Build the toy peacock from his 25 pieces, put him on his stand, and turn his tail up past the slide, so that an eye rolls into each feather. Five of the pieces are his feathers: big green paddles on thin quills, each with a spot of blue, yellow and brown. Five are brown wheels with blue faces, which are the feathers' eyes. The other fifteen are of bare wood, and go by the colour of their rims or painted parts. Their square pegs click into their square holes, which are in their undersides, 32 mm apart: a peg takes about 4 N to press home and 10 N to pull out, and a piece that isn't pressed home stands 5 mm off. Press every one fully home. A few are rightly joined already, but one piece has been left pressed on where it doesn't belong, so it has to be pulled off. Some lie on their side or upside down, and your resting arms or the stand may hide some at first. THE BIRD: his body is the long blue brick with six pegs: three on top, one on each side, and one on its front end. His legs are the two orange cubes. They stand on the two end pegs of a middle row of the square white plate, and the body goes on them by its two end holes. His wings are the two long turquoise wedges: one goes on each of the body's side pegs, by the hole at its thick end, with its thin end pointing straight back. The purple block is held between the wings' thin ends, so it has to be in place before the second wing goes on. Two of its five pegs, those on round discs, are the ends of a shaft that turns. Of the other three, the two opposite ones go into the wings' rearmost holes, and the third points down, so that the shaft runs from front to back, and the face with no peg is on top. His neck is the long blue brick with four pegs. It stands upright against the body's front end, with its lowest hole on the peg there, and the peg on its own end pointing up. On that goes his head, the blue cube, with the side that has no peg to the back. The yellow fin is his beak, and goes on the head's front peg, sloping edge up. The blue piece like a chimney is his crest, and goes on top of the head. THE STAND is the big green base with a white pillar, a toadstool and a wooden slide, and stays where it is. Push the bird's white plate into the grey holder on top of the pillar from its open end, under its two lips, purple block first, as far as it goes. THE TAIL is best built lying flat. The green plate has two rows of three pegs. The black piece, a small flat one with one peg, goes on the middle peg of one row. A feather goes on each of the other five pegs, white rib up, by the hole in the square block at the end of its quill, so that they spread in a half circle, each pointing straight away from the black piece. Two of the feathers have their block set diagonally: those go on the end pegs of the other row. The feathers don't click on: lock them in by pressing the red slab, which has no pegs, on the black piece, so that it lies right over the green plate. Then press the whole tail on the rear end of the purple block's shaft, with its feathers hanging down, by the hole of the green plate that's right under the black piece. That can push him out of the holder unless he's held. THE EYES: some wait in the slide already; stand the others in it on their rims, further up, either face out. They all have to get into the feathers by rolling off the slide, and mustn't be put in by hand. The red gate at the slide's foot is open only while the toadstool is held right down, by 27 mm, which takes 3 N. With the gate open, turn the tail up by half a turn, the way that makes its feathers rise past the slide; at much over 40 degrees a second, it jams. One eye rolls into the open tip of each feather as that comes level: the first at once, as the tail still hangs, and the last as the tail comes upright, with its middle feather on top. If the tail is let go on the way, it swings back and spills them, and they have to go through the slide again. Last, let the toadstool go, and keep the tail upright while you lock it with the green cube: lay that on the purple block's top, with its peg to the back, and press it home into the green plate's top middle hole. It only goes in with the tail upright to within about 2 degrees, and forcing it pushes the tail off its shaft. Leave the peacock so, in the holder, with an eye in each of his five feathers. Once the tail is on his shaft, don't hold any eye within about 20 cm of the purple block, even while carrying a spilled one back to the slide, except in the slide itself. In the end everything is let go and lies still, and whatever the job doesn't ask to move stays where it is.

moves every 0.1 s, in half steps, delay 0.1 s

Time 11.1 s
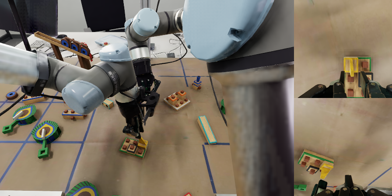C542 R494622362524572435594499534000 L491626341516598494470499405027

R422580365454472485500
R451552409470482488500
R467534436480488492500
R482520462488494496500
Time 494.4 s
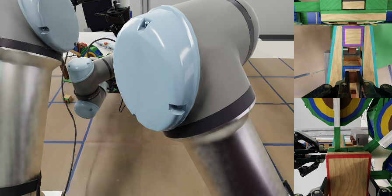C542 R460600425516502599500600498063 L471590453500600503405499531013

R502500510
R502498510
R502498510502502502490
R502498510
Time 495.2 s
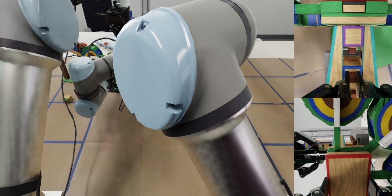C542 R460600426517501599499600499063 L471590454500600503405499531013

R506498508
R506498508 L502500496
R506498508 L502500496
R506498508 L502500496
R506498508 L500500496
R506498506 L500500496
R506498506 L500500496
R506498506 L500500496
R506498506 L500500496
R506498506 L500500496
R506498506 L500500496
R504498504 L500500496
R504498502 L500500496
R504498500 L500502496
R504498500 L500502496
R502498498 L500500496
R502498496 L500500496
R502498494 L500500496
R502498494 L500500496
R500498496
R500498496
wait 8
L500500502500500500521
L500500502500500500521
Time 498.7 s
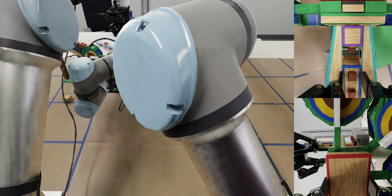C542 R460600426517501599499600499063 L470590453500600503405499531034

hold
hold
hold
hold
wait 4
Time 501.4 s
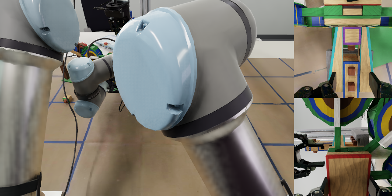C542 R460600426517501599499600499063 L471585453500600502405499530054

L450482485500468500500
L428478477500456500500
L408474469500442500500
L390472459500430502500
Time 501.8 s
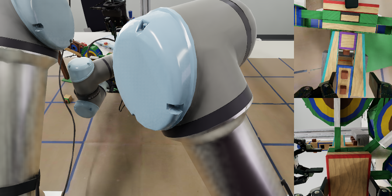C542 R460600426517501599499600499063 L463583450499600502401499513054

L375470447498420502500
L363468436498410502500
L355470424498402502500
L349472412500396502500
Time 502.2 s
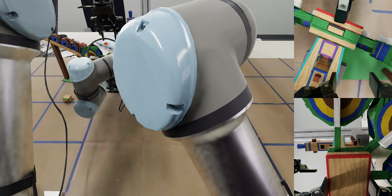C542 R460600426517501599499600499063 L447579443498600500403498477054

L347476402500390504500
L349480390500388504500
L353486382500386504500
L359490374500386506500
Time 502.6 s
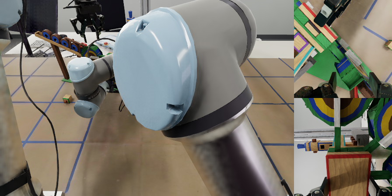C542 R460600426517501599499600499063 L431577432497600499419497441054

L367496369500386506500
L377502367500388506500
L389506367500392506500
L401510371500398506500
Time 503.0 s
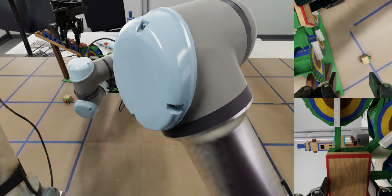C542 R460600426517501599499600499063 L414577415495600496460495408054

L413514377500404506500
L423516385500414506500
L435518397500424504500
L447516411500436504500
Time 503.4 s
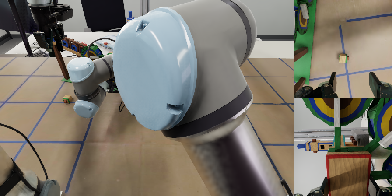C542 R460600426517501599499600499063 L405578402495600495493494400054

L459514428500448504500
L471510448500462504500
L482506468500476502500
L490504482500486502500
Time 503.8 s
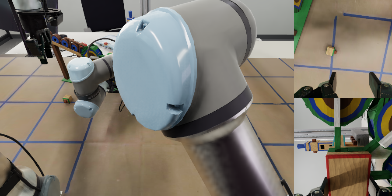C542 R460600426517501599499600499063 L401580394495600493513494401054

L494502490500492500500
L496500496
hold
hold
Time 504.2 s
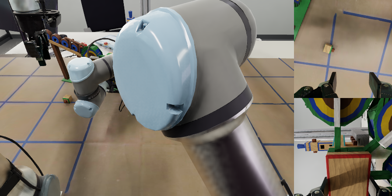C542 R460600426517501599499600499063 L400580393495600493517494402054

L498504502
L498512508500492500500
L496526516500482502500
L496544526500470502500
L494564536498458504500
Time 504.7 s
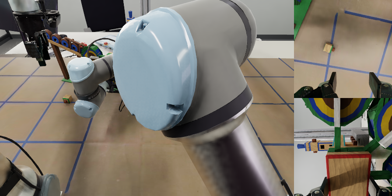C542 R460600426517501599499600499063 L400581394495600493522494403054

L492582544498448504500
L491598550496438504500
L491612552496428506500
L491624554496422506500
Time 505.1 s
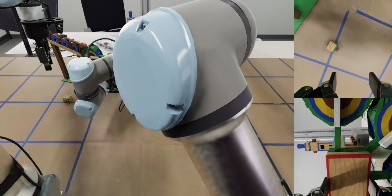C542 R460600426517501599499600499063 L398591399495599491543494410054

L491634554496416508500
L491640550496414508500
L493644546494414510500
L494644540494416510500
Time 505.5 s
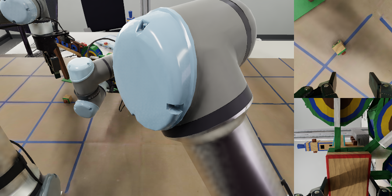C542 R460600426517501599499600499063 L397607405495599488572495431054

L494640536494420510500
L496632530494424510500
L496620524496432510500
L498606518496440510500
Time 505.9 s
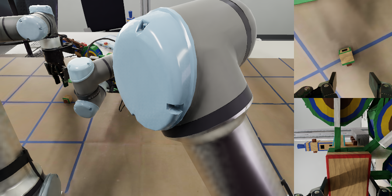C542 R460600426517501599499600499063 L396625410496599484592497462054

L500586514496452508500
L500564508498466506500
L502542506498478504500
L502526502498488502500
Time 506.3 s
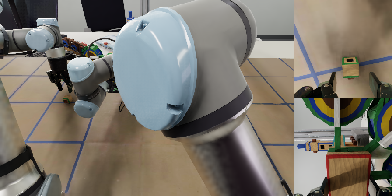C542 R460600426517501599499600499063 L396633411496598482598500478054

L502516502
L502510500
L502506502
L502504502
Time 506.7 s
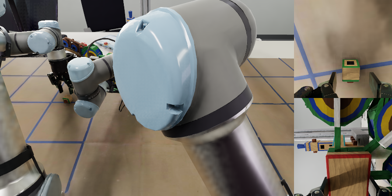C542 R460600426517501599499600499063 L396634411496598482598500480054

hold
hold
hold
hold
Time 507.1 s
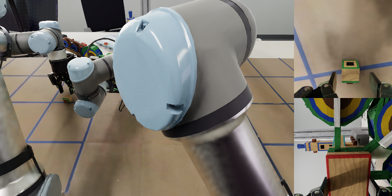C542 R460600426517501599499600499063 L396634411496598481598500480054

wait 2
L498510502
L496522506502500500500
L496522506
L496528504
L498532500
L498530498
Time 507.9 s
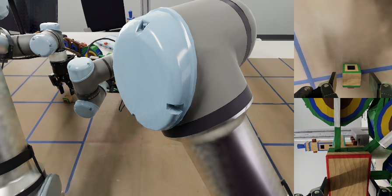C542 R460600426517501599499600499063 L396637412496598482598500480054

L498530496
L498530496
L498524496
L498522496
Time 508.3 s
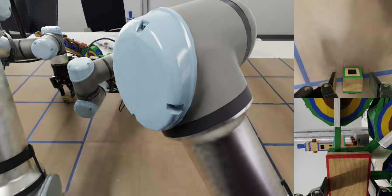C542 R460600426517501599499600499063 L396641412496598482598500480054

L498518496
L500514496500500500460
L500510496500500500460
L500506498500500500460
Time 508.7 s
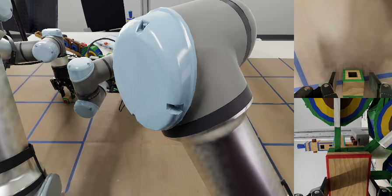C542 R460600426517501599499600499063 L396643411496598482598500479054

L500504498
L500502498500500500460
L500502498500500500468
L500502498500500500468
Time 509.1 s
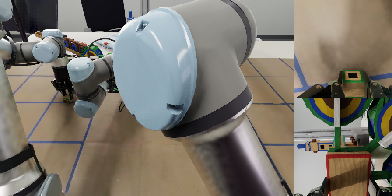C542 R460600426517501599499600499063 L396643411496598483598500479032

L500502498500500500468
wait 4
L500492498
L500482498
L500474498
L500464498
L498458502
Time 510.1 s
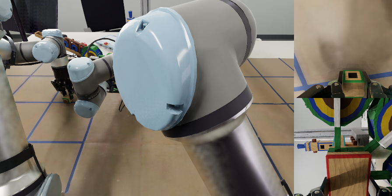C542 R460600426517501599499600499063 L396642411496598482598500479032

L498456502
L498466502
L498474502
L498484502
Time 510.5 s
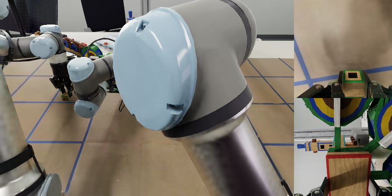C542 R460600426517501599499600499063 L396637411496598482598500479032

L498488502
L500492502
L500494502
L500494502
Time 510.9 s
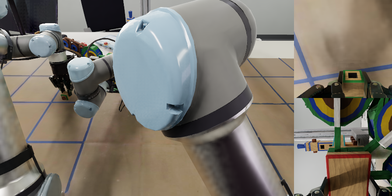C542 R460600426517501599499600499063 L396636411496598482598500479032

L500496500
hold
hold
hold
